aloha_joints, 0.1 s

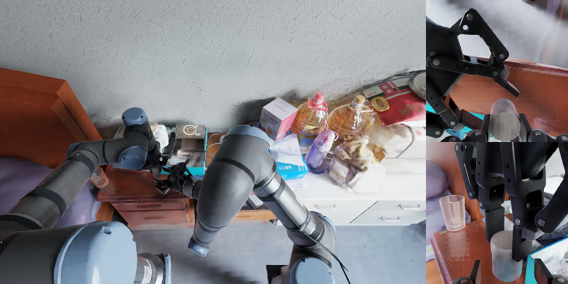R joints -24 -131 -128 63 84 1, 408 209 477, 48 82 -29, 86 -51 0, 60. L joints -83 -83 -123 -64 90 177, 414 220 509, 1 0 -100, -17 99 0, 35. Camera -98 -43 1299, 64 2 -77, 1 -100 -2
[-1.448, -1.449, -2.151, -1.108, 1.569, 3.087, 0.40, -0.421, -2.294, -2.240, 1.092, 1.471, 0.026, 0.69]

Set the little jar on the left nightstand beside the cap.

[-1.448, -1.449, -2.151, -1.109, 1.569, 3.087, 0.00, -0.422, -2.299, -2.229, 1.086, 1.471, 0.025, 0.69]
